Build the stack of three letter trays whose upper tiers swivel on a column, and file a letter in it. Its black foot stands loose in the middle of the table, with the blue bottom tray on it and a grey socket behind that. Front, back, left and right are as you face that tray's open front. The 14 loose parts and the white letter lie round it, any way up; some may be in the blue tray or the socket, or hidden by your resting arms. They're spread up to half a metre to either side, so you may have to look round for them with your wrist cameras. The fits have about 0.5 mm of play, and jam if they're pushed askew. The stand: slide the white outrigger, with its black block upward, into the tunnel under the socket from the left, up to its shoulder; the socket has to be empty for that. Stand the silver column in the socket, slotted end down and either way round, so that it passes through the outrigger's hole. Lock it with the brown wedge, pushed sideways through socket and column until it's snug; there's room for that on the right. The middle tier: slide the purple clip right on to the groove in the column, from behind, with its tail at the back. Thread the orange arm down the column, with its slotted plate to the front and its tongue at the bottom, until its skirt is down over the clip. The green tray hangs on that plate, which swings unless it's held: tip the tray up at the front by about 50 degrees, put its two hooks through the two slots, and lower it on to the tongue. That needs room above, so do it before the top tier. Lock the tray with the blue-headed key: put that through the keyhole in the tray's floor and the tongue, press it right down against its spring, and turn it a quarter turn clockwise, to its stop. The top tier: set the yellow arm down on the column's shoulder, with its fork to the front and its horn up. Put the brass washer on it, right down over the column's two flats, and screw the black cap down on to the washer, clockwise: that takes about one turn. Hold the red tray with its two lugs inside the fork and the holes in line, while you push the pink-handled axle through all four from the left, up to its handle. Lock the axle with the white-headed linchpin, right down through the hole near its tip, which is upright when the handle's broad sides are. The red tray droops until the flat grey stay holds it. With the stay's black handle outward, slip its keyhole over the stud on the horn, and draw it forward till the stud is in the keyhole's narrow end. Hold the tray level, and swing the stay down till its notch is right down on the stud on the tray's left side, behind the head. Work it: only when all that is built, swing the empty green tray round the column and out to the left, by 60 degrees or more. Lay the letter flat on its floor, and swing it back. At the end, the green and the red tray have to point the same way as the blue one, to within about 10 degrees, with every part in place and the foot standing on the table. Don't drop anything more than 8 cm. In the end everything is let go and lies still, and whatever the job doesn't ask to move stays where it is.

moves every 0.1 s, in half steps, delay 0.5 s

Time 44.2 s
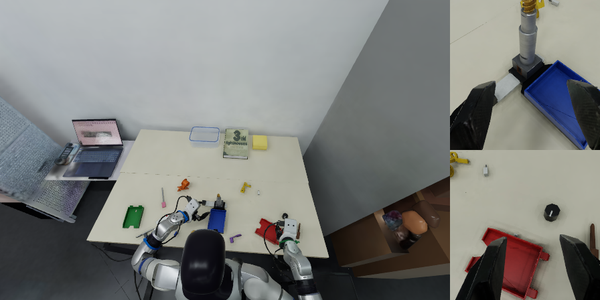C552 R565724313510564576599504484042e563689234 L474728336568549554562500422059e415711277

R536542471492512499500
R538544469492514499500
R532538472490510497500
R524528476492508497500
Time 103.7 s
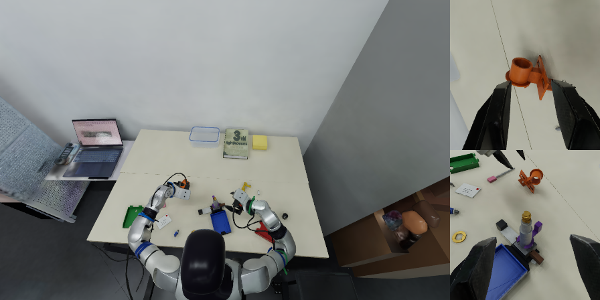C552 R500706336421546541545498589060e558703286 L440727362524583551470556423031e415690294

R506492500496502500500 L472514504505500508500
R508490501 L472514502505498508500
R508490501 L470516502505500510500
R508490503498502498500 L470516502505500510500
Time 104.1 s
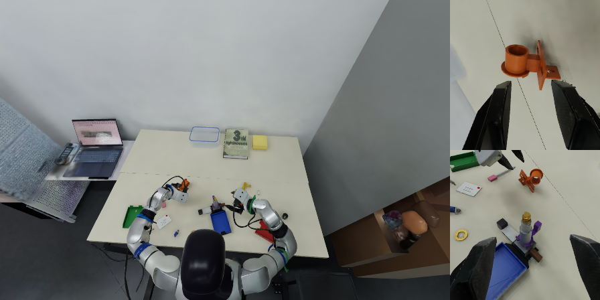C552 R501703336422548540545498589060e558700288 L436730364520580557460559430031e414690292

R508488503 L470516502505500510500
R508492503 L474512500503498508500
R504498500 L478510498502498506500
R504498502 L482506499
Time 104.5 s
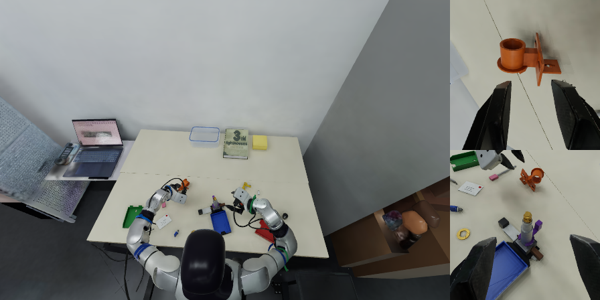C552 R501703335422548539544499590060e558699288 L434732365519578559457561433031e414691292

R504496502 L482506499
R504496504 L482506499
R504496504 L484504499
R504498504 L488504497
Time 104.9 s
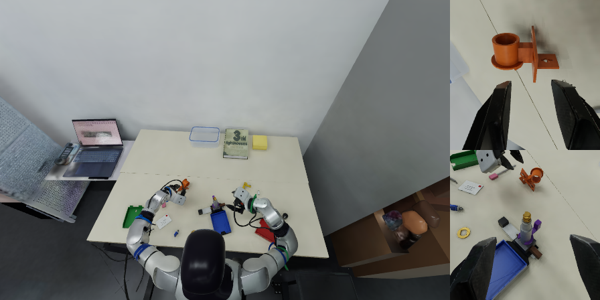C552 R502701335423550539544498590060e559698289 L432734365517577561453561437031e414691292

L492502497
L496500500
hold
hold
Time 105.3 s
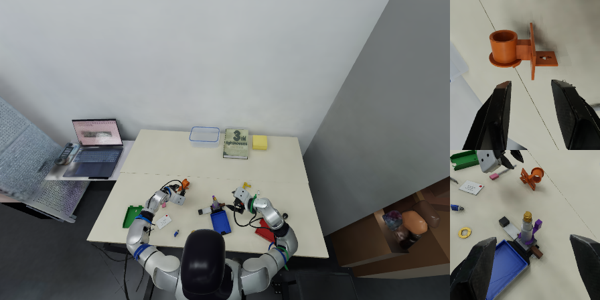C552 R502701335422550539544499590060e559698289 L431734365516577562452561436031e414691291

L503512512500500500487
L506522521500500500487
L506526525500502500492
L505524518
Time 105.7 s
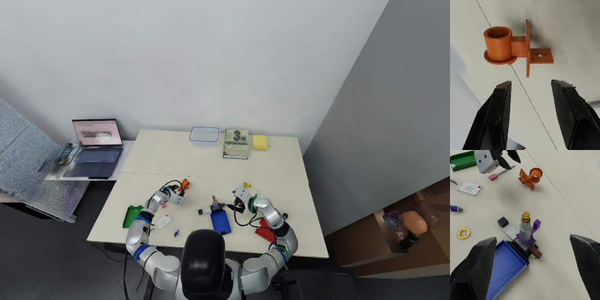C552 R502701336423549540545499589060e559698289 L430735365515578561452560436031e413691291

L503516512
L503514508
L505512508
L507514511
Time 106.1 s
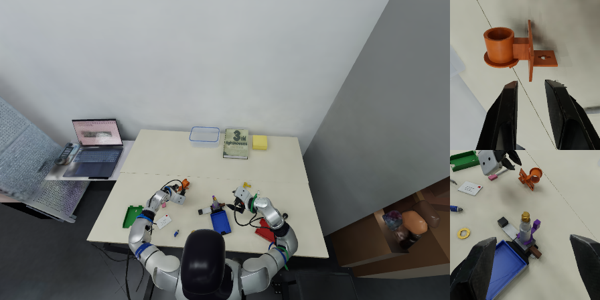C552 R502701336423550540545499589060e559698289 L430737367515577562453561436020e415693293

L507514511
L505514510
L505512508
L504508504
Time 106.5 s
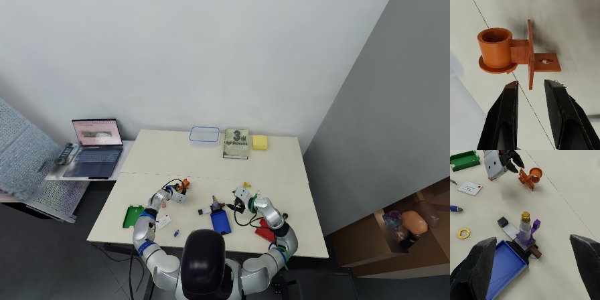C552 R502701336423550540545499589060e559698289 L430740370515577562453560436019e418694296

L504502502
L506500500
L506500500
L506500500
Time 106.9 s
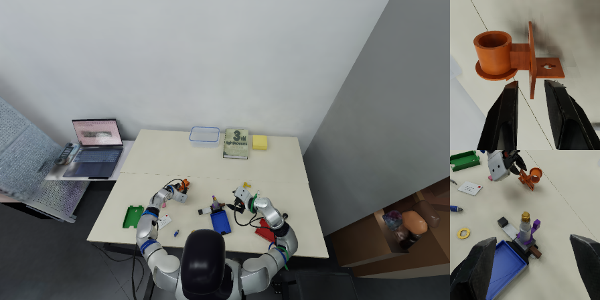C552 R502701336423550540545499589060e559698289 L431742372515577562453561436019e420695298

L506500500
hold
hold
hold
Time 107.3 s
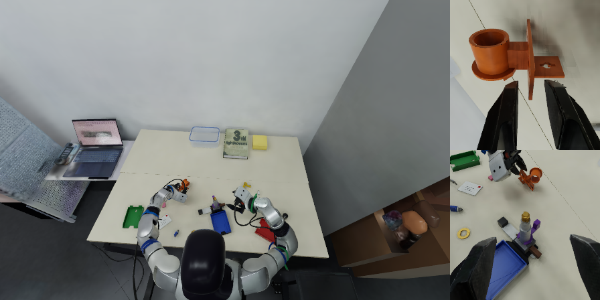C552 R502701336423550540545499589060e559698289 L430743372514577562452560436019e421695298

L500500500500500500481
L500500500500500500481
L500500500500500500492
hold
hold
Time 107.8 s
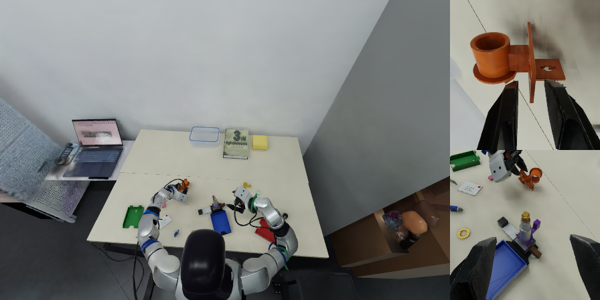C552 R502701336423550540545499589060e559698289 L431743372515577561451560436019e421695298

hold
hold
hold
hold
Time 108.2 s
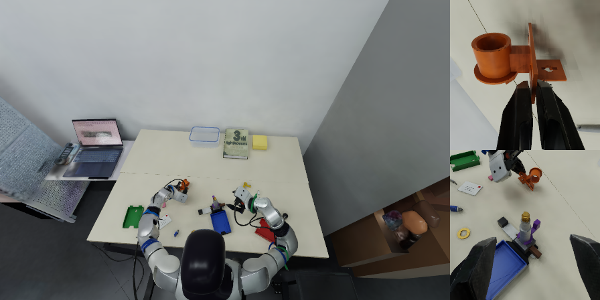C552 R502701336423550540545499589060e559698289 L431743372515577562451560436003e421695298

hold
L506478494498500494498
L513456489495498490498
L532428480490496475498
L544414471484494467498
L553406468483494461498
L555404466481494458498
L555414466481494456498
L553420466481494456498
L553432466481494456498
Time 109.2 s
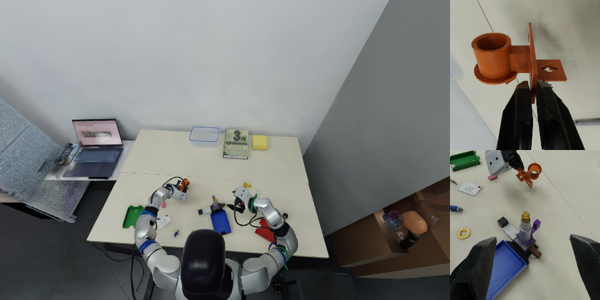C552 R502701336423550540545499589060e559698289 L433736369519580557456559432003e418692297

L551438466481492458498
L551448466481492458498
L551454466479492458498
L549462464479492458498
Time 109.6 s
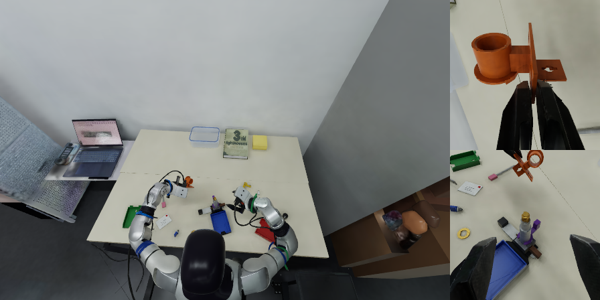C552 R502701336423550540545499589060e559698289 L442722363535580549473558424003e416689295

L549464466479492458498
L547470465481492460498
L549472468481492458498
L549478466481492460498
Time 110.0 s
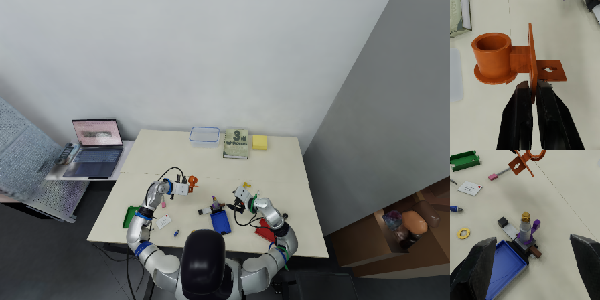C552 R502701336423550540545499589060e559698289 L451712357552575541489553416003e414688293

L547478467481492458498
L549486466481492460498
L551494466481492458498
L551506466481492460498
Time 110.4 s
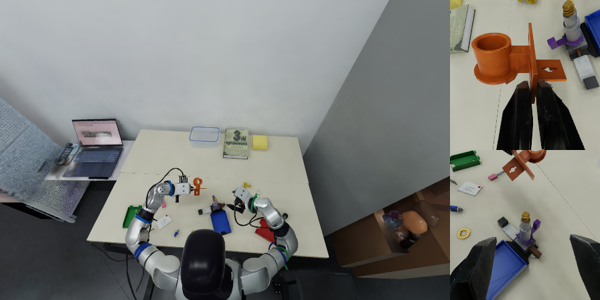C552 R502701336423550540545499589060e559698289 L459708352565567535503544410003e414688292

L549512468483494461498
L532506480490496473498e507540488
L525504484492496477498
L521506488494494479498
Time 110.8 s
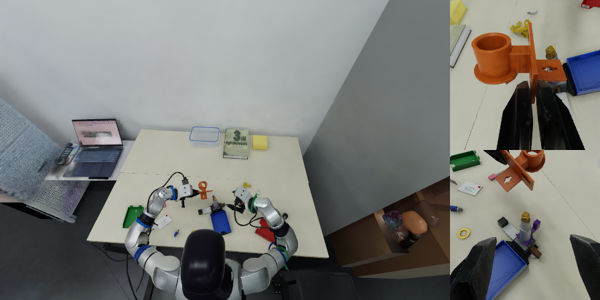C552 R502701336423550540545499589060e559698289 L468707345579553530517528406003e413692290

L521512486491494481498
L519508487493496483498
L513502491497498488498
L511502493499498490498
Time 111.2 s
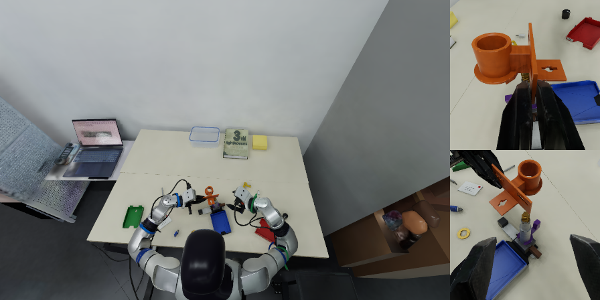C552 R502701336423550540545499589060e559698289 L476710340587540528524513404003e413699287

L511502493499498490498
L511504491497498488498
L511504491497498488498
L511504491497498488498
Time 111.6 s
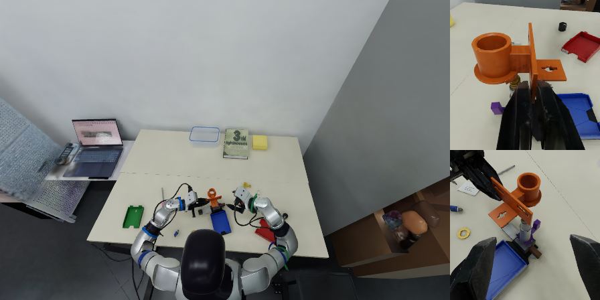C552 R502701336423550540545499589060e559698289 L479712338590533528528505404003e414704285

L509500493499500492498
L506498494
L502496496
L502496496
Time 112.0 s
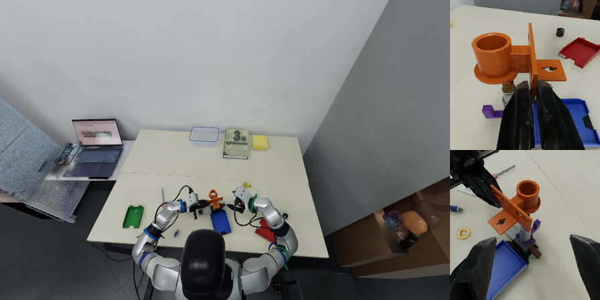C552 R502701336423550540545499589060e559698289 L481714336591529529529501404003e415707284

L502496496
L502498498
hold
hold
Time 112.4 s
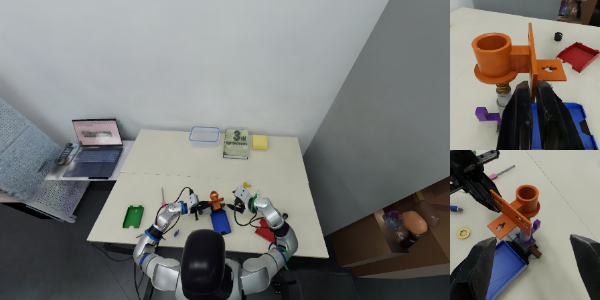C552 R502701336423550540545499589060e559698289 L482714336592526529530499405003e416708283

hold
hold
hold
hold
hold
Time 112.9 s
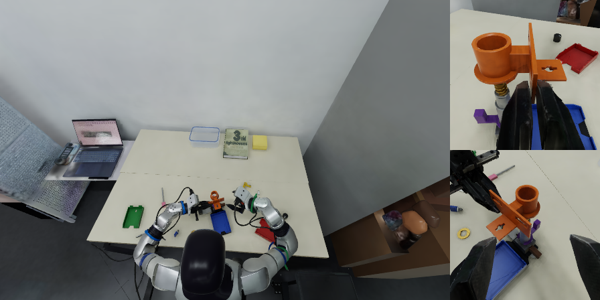C552 R502701336423550540545499589060e559698289 L483714335593525528529499404003e416708283

L500506500500498500498
L500512500
L502516498502496500498
L502510500
L502508498
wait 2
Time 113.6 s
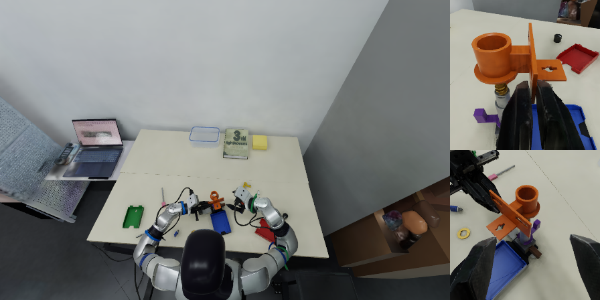C552 R502701336423550540545499589060e559698289 L483714335593525529530499405003e416709283

hold
hold
hold
hold
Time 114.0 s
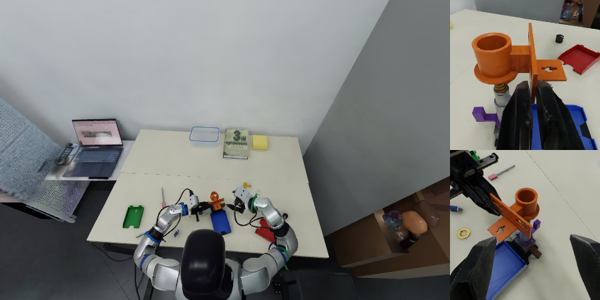C552 R502701336423550540545499589060e559698289 L483716335592524531532499405003e416710282

hold
hold
L498502502
L498502502500500502498
L498508502
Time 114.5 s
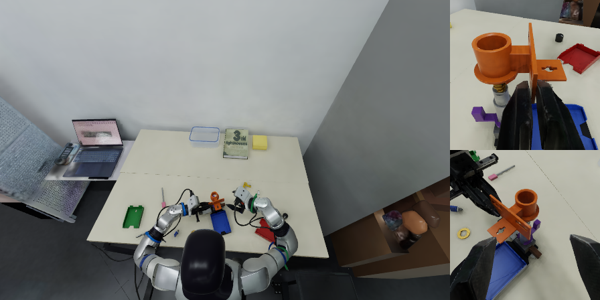C552 R502701336423550540545499589060e559698289 L483716335592524530531499405003e416710282

L498516502
L498520502
L500520502
L500520502
L498520502
L498522500
L498520500
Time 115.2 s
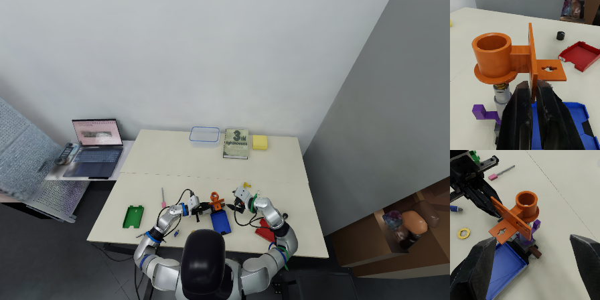C552 R502701336423550540545499589060e559698289 L483717335592525531532500405003e416710281

L500520500
L500520500
L500514500
L498514500
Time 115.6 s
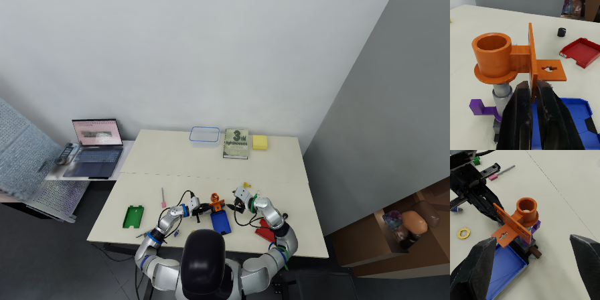C552 R502701336423550540545499589060e559698289 L483721336592525531532500405003e417712281

L498514500
L500514500
L500514500
L500516498
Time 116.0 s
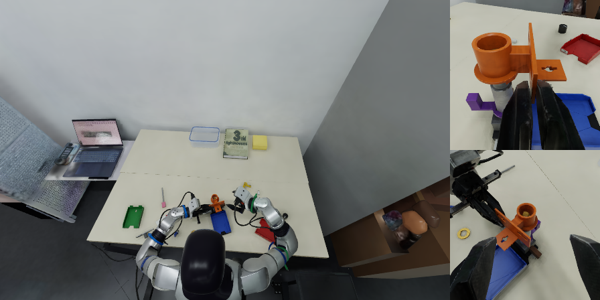C552 R502701336423550540545499589060e559698289 L483724336592525531532500405003e418713280

L500514498
L500508500
hold
hold
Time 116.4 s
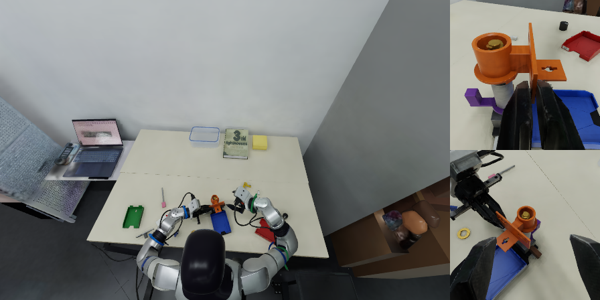C552 R502701336423550540545499589060e559698289 L483726336592525531532500405003e418714279

hold
hold
L500506498
L500512498
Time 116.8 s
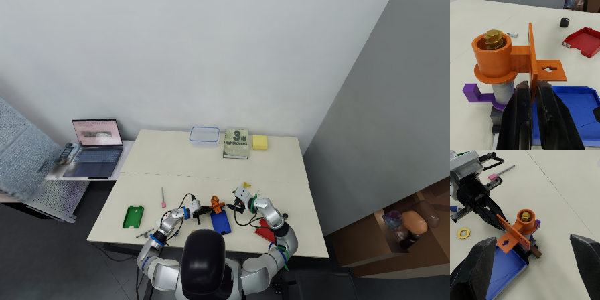C552 R502701336423550540545499589060e559698289 L482728336591526531532500405003e419714279

L500516498
L500518498500502498498
L500514498
L500508498
L500504498
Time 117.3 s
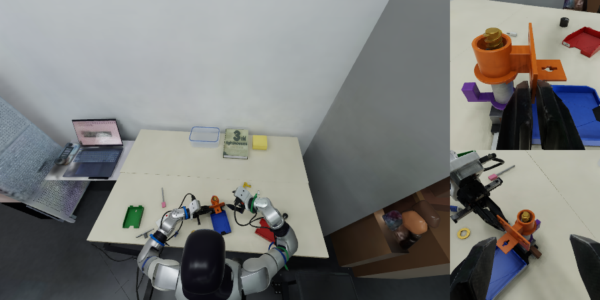C552 R502701336423550540545499589060e559698289 L483729336592526531532500405003e419715279

hold
hold
L498514500
L498526500
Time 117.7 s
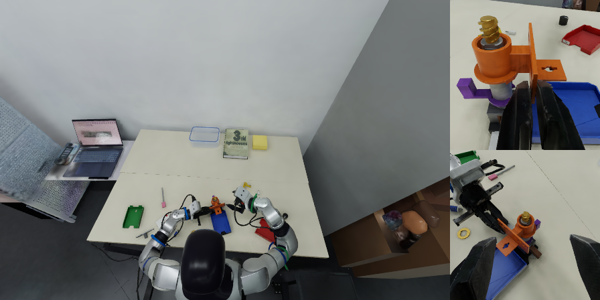C552 R502701336423550540545499589060e559698289 L483731335592525530531500405003e420716279

L500534500
L500532500
L500526500
L498516498
L498514498
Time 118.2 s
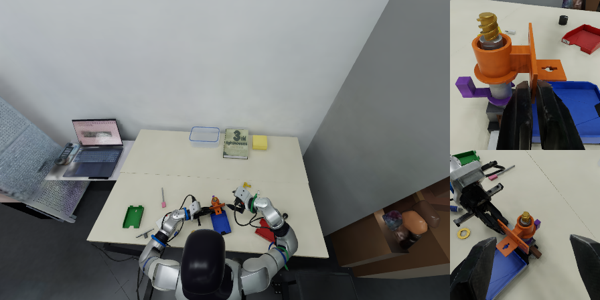C552 R502701336423550540545499589060e559698289 L483732335592524530531500405003e420716279

L500516498
L500520500
L500520498
L498514498
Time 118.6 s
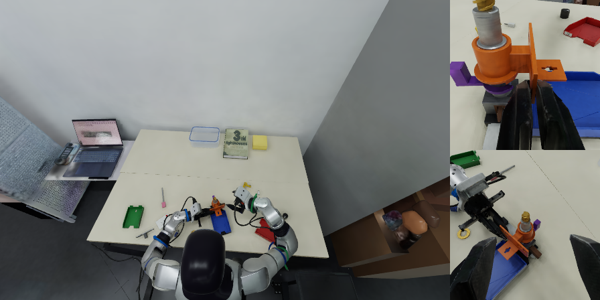C552 R502701336423550540545499589060e559698289 L483737335592525530531500405003e422718278

L498508498
L500506498
L500504498
L500504498
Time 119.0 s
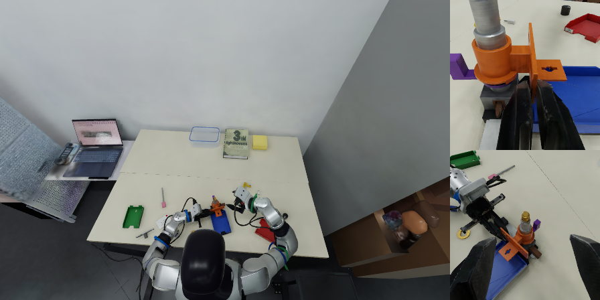C552 R502701336423550540545499589060e559698289 L483740335592524530531500405003e423719278

hold
hold
hold
hold
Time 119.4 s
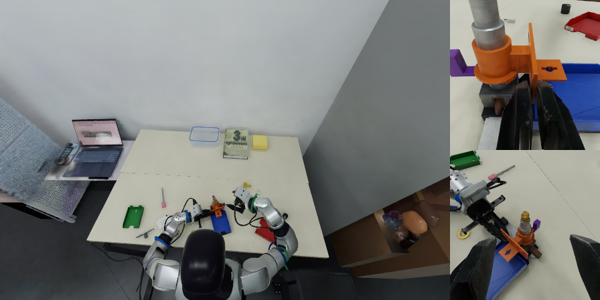C552 R502701336423550540545499589060e559698289 L483740335592524530531501405003e423719278

L500502500498502500514
L500502500498502500513
L500502500498500500509
L500494504
L502494502
L500496502
L500496502
L500496502
